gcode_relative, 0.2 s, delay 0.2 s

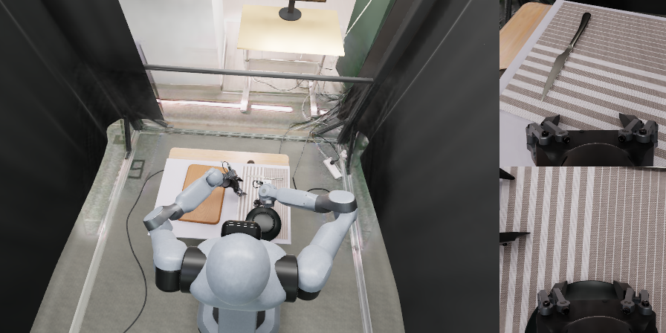R 429 -94 12, 13 1 -99, 6 -100 0, 71. L 543 23 8, 20 -54 -81, -94 -34 -1, 90. Camera -84 -15 1417, 48 1 -88, 7 -100 3

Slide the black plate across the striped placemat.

T1 G91 G1 X-20.4 Y-1.1 Z0.0 A0.0 B0.0 C0.0 S70.0
